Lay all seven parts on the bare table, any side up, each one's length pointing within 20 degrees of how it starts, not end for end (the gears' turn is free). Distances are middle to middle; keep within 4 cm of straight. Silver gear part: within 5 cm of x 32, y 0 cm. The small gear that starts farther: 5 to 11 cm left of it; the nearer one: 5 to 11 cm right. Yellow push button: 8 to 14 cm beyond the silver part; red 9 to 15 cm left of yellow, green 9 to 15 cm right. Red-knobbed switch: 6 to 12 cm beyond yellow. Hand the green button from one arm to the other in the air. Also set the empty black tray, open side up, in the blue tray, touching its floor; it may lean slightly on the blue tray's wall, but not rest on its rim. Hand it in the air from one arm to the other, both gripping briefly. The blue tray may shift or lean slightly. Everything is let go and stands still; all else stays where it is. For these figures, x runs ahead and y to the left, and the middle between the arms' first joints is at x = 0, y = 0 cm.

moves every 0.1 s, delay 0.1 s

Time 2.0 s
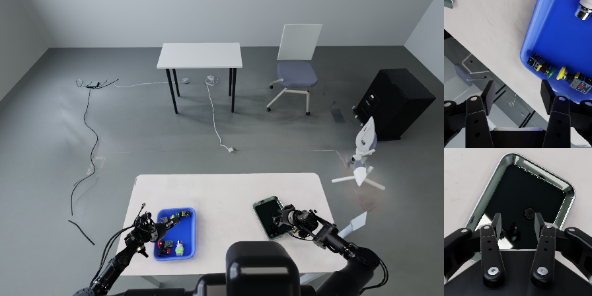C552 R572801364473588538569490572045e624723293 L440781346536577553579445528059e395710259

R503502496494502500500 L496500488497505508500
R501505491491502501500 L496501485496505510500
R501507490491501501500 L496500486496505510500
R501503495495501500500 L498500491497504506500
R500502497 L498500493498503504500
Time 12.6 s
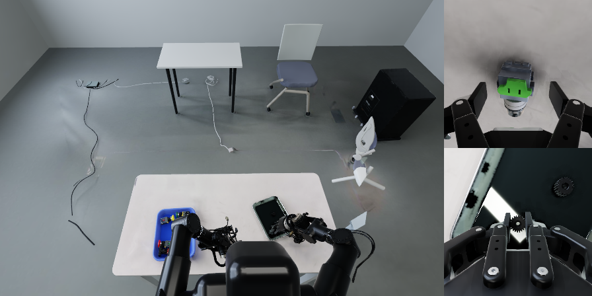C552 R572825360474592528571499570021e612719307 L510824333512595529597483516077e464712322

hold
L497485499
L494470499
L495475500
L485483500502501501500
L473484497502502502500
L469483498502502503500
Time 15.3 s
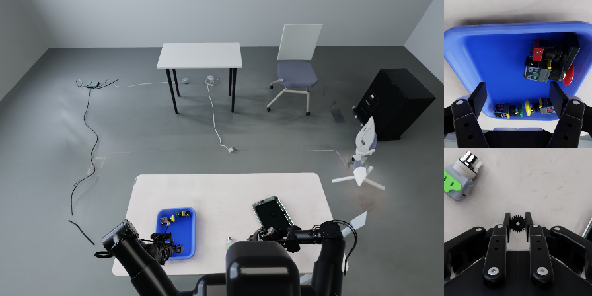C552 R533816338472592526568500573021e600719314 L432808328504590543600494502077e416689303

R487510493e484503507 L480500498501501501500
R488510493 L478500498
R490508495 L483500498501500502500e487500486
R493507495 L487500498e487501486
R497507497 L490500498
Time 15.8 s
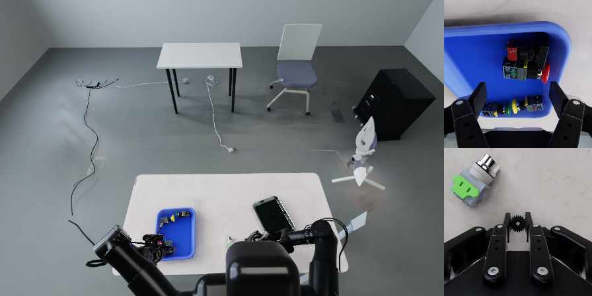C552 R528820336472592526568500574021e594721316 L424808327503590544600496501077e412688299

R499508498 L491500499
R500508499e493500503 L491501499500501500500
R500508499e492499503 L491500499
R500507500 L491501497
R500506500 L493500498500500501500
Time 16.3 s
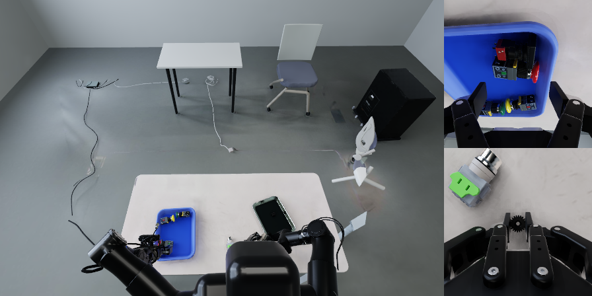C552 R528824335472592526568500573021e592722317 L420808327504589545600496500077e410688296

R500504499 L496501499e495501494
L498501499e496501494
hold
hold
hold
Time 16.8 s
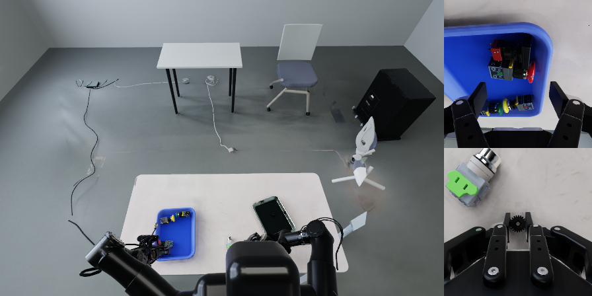C552 R528825335472592526568500573021e592723317 L419808327503589545600497500077e409690295

L504513499
L508524499
L508520497
L506517496
L505516499e497518501
L506517498e496518499
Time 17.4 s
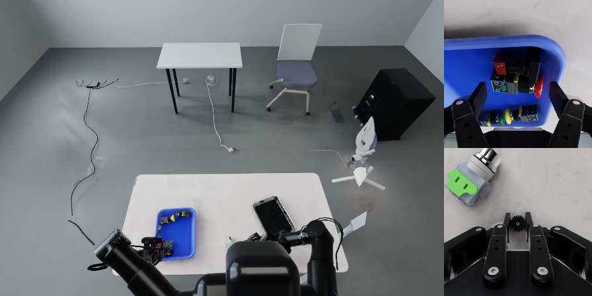C552 R528825335472592526568500573021e592723317 L422817327503589545600497500077e410697299

L504513498
L503509498
L503507499
L503508500
L503508500e497509497
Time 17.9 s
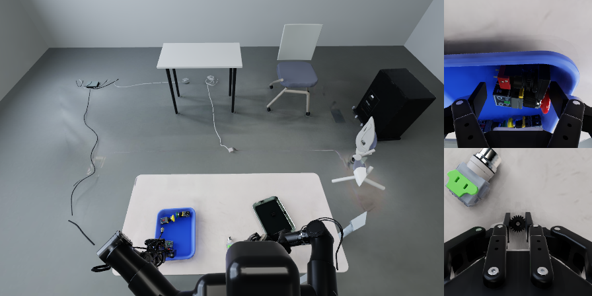C552 R528825335472592526568500573021e592723317 L424821327503589545600497500077e409703299

L503508499e495509495
L501507499
L501505499
L501502499
hold
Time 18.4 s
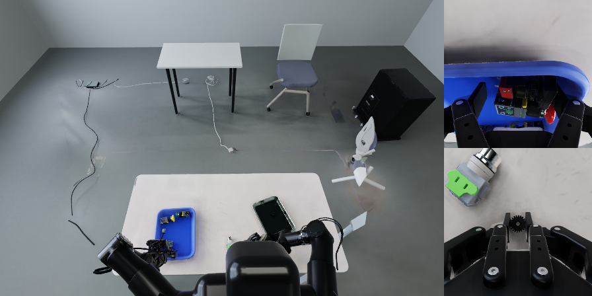C552 R528825335472592526568500573021e592723317 L425824327503589545600497500077e408706299

hold
hold
R500500500500499500525 L501500499500500500460
R500500500500499500525 L501500499500500500460
R500500500500500500520 L501501499500501500460
R500500501500500500505 L500501499500501500460
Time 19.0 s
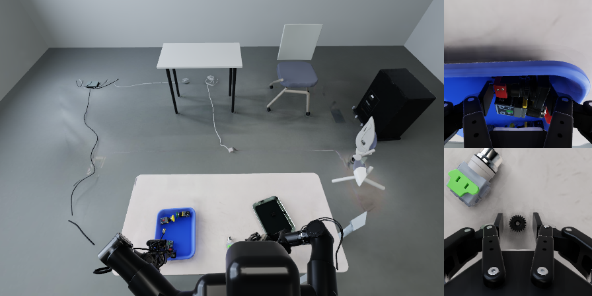C552 R528825335471592526567500574044e592723317 L425824327503589545600497500063e408706299

L500501499500500500460
L500501499500500500460
hold
R503482502 L499484499
R506465505501501500500 L499467499
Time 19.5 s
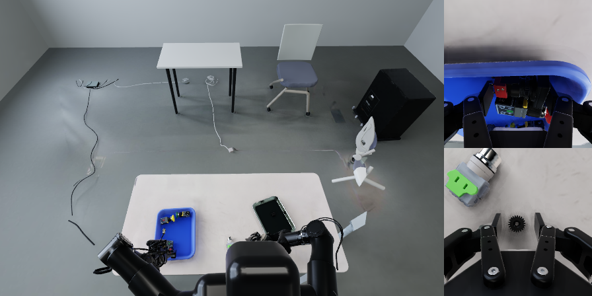C552 R528823335472593525567501574044e593721316 L425822326503590544600497499063e408704298

R514468518502504500500 L508466510
R522479523502506501500 L518474517
R527485526502507501500 L523478519
R518490518502505501500 L517485514501501499490e500491498
R519493519502505501500 L520493516e503499504
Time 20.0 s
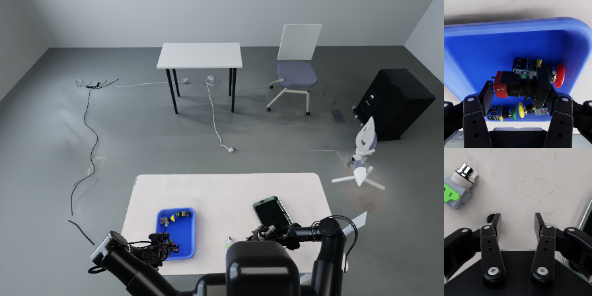C552 R537812344473592530573499568044e600712314 L432810331504589545600497499063e409695298

R523494523501506501500e510490495 L524498518500500499490
R529493528502508500500e511489494 L531498521
R521495520502505500500 L520498516
R520496519501505501500 L521499517501502499490
R525495523501506501500 L524500519
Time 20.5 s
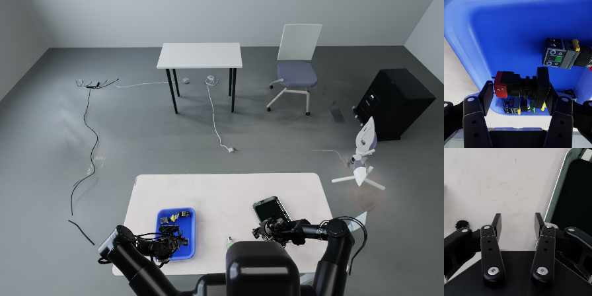C552 R546810353474591533579500562044e605709312 L442810339505590544600495499063e413696303

R530494527502507500500 L530500522
R521496518502505500500 L521500515
R521497518502505501500 L522500515501501499490
R525496522501506501500 L525501518
R531495527502508500500 L530500522
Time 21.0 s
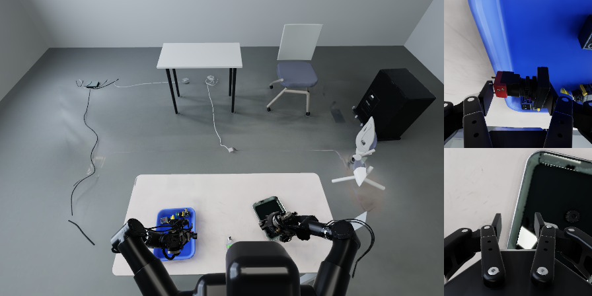C552 R558808365476589538584500554044e608708310 L455810347506589544600494498063e421699310

R521496518501505500500 L521500516
R519497515501504501500 L522500516501501499490e520500512
R522496518501505501500 L526500519e525500514
R527496522501506500500 L531499524501502499490
R516498513501504500500 L520499516
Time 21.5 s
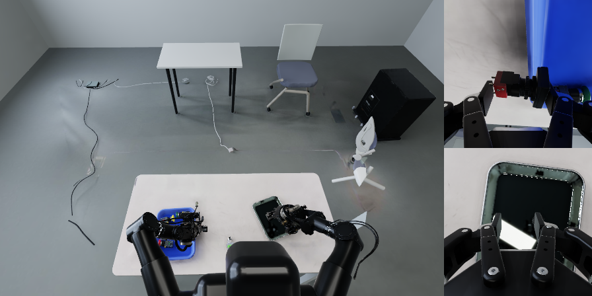C552 R569805375478588542589500546044e610708309 L467811356507589544600493497063e431701316

R512499509501503500500 L520499516
R511499508500503500500 L526500519
R514498511501503500500 L533499523501501499490
R507499507 L520500514e521500507
R503500502 L519500514e522500506
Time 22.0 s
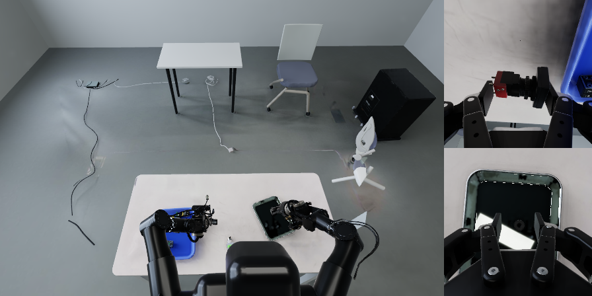C552 R574804379480588544591500542044e610708309 L479811364509589544600492497063e440704320

L524500520501501500490
L532499524
L520499514
L520501514501501499490
L525505518
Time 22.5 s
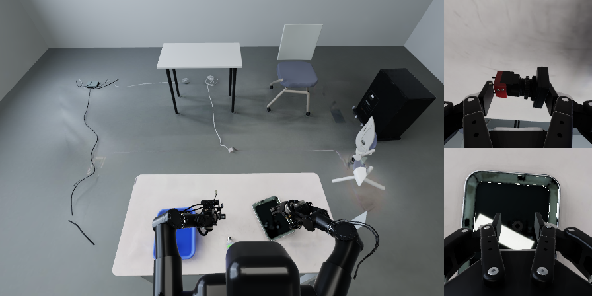C552 R574804379480588544591500542044e610708309 L489812372509589544600492495063e450707322

L531505520
L520503513
L513509509500500499490
Re496496502 L510514507
Re496496503 L511515505
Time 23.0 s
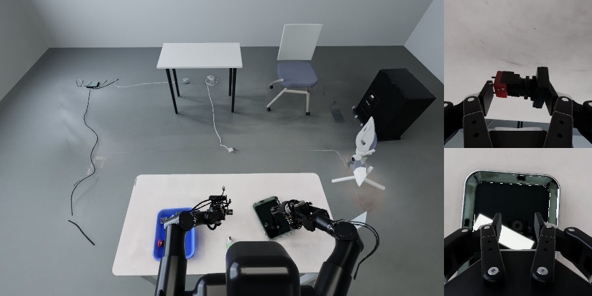C552 R574805379480588544591500542044e610708309 L499816378511589544599490495063e459713322

L508512505
L505509504
L502508503e499512498
L501507502e497512498
L501508500
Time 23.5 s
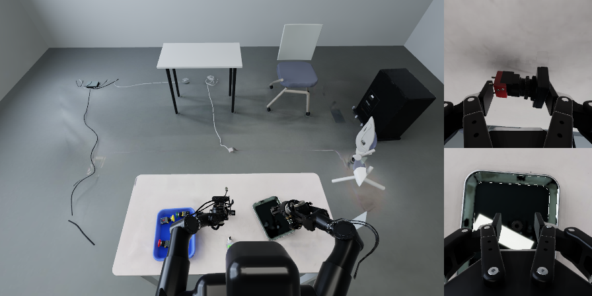C552 R574805379480588544591500542044e609707309 L502821380511589544599491494063e462720321

L501507500
L502507500
L501506501
L500503501
L499501501
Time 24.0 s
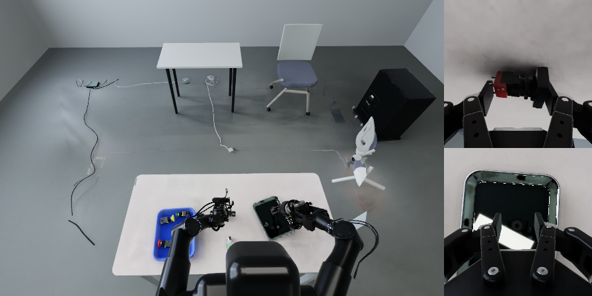C552 R574805379480588544591500542044e609707309 L502824379511589544599490495063e463724321

hold
hold
L499499502
L499499502
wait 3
L500500501500500499514
L500500501500500499511
L499500500500500500510
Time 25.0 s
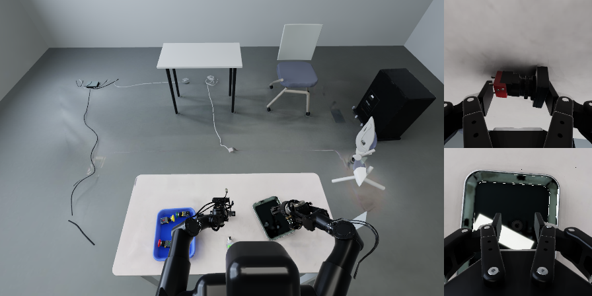C552 R574805379480588544591500542044e609707309 L502824380512589544599490495072e462723321

hold
hold
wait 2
R500515500 L499485500
R500529500 L497470500500499499500
R501526497 L497473503
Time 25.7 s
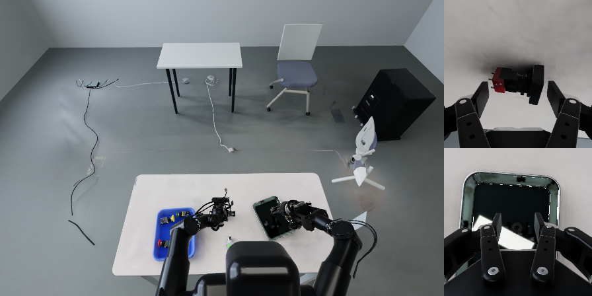C552 R574809380480587544591500542044e608710310 L501819379511589544599490495073e460720321

R501527498 L491481500500492497500
R501532500 L484483496498485495500
R501526497 L487487498499489496500
R500520497 L484491498499489496500
R500519500 L477493495498485494500
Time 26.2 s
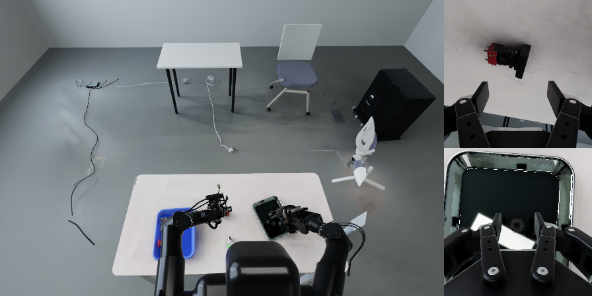C552 R574821380480587544591500542044e604718312 L495812378509589545598483513073e451713322

R500515498 L470494495498482493500
R501506498 L470498494498482493500
L470500493498482493500e481492496
L470500493498482493500e483490496
L469498495498483494500
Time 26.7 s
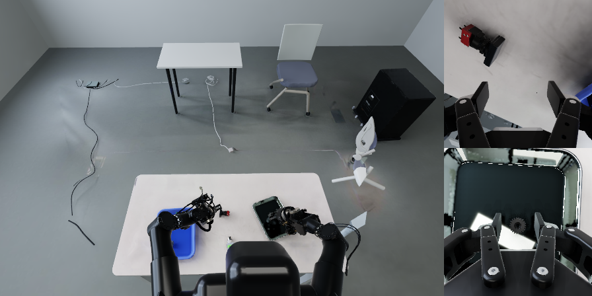C552 R574824379480588544591500542044e603721312 L480810375506589544585473544073e440710320

L469498494498482494500
L470499494498482493500
L471500493498482493500
L470500494498481493500
L470500493498482493500e482496491
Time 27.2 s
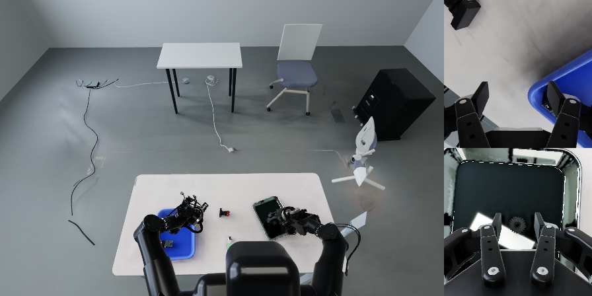C552 R574825379480588544591500542044e603721312 L464810373502591542563466570073e429709316

L470500494498482493500e483495490
L469499495498482494500
L470499495499482494500
L470499494499482494500
L470500493498482493500
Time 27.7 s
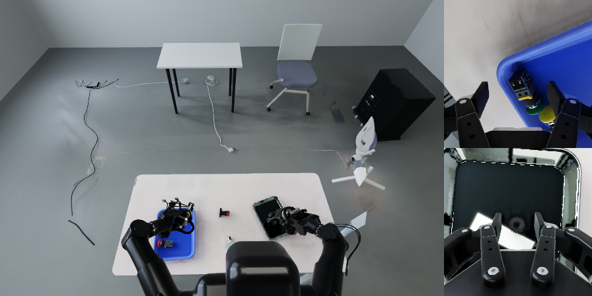C552 R574825379480588544591500542044e603721312 L449810369499592540533463587073e420708310

L470499494498482493500
L469499495498482493500
L470499496499482494500
L481500497500489496500
L484500497499491497500
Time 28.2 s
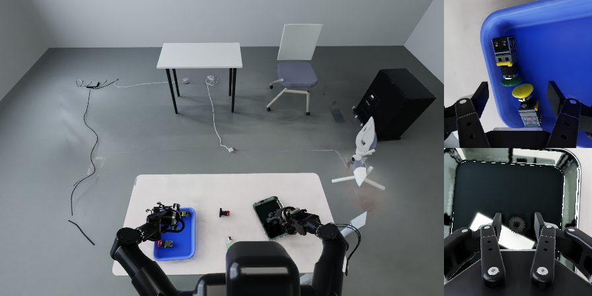C552 R574825379480588544591500542044e603721312 L435809367498593537503463593073e412708303

L484499497499490496500
L483499498499490497500
L487500498499492497500
L490500499500494497500
L491500499500495498500
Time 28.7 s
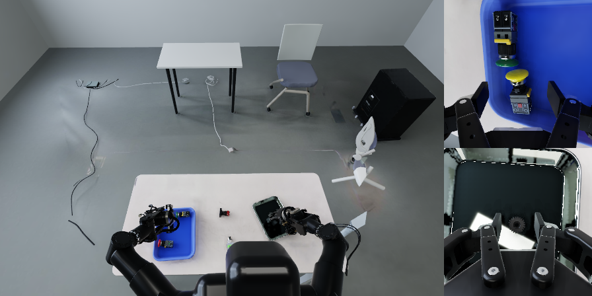C552 R574825379480588544591500542044e603721312 L429809365498594535487465593073e410708300

L492499499500495499500
L492499499500495498500
L492500499500495498500
L492500499499495498500e500497500
L496499500500497499500e501496502
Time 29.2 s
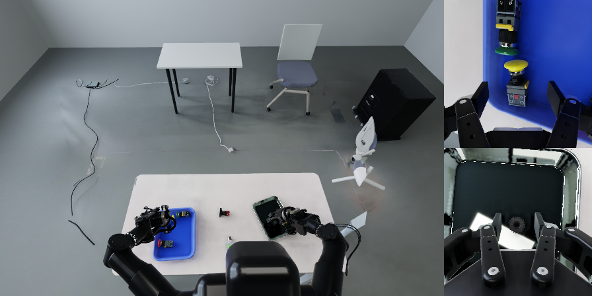C552 R574825379480588544591500542044e603721312 L425809364499594533478467592073e408708299

L498498502
L500500501
hold
hold
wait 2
R500500500500500500460 L500511504500500500468
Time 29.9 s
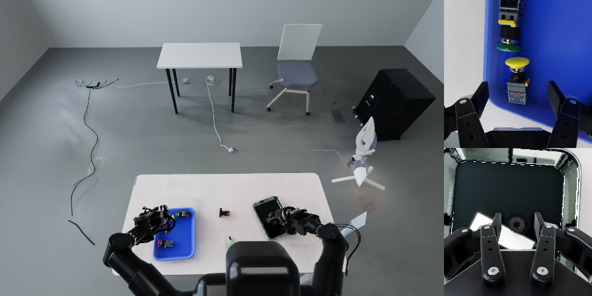C552 R574825379480588544591500542044e603721312 L425809364498594534478466591073e409708300

R500500500500500500460 L499519507500500500468
R500500500500500500468 L499516504499500500478
R500500500500500500479 L499513503499500500495
R500500500500500500479 L499513504
R500500500500500500479 L499514503
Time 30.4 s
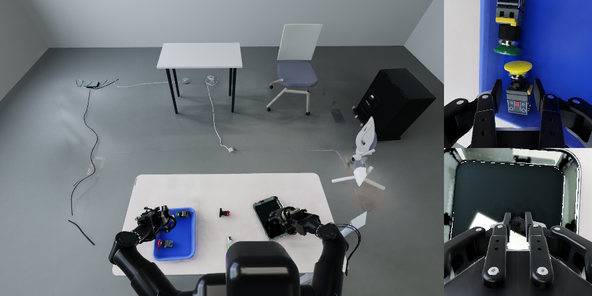C552 R574825379480588544591500542021e603721312 L424816367498594534478466592042e412713302

L499511502
L500507501
L500506502
L499506502
L499507502
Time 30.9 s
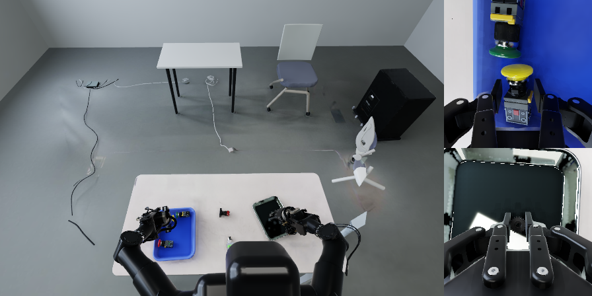C552 R574825379480588544591500542021e603721312 L424820369498594534478467592042e414716304

L499507502
L500506501
L500503500
hold
hold
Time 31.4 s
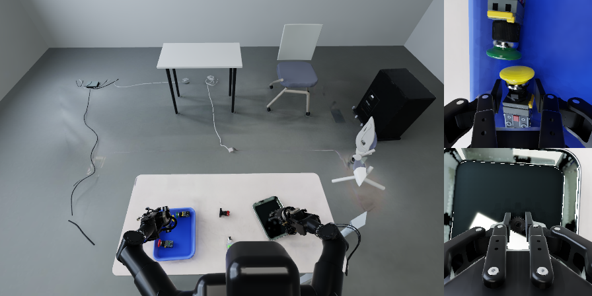C552 R574825379480588544591500542021e603721312 L424822369498594534478467592042e415718304

hold
L500500499500500500460
L500500500500500500460
L500500500500500500471
L500500500500500500473
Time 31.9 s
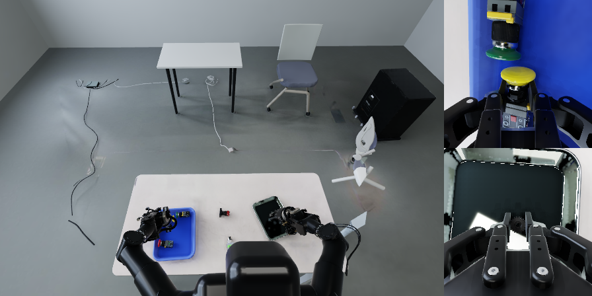C552 R574825379480588544591500542021e603721312 L424822369498594534478467592028e414716304

L500500500500500500473
L500500500500500500473
L502483494
L503466488
L514466490
L526475492501501499490
L534480492501502498490
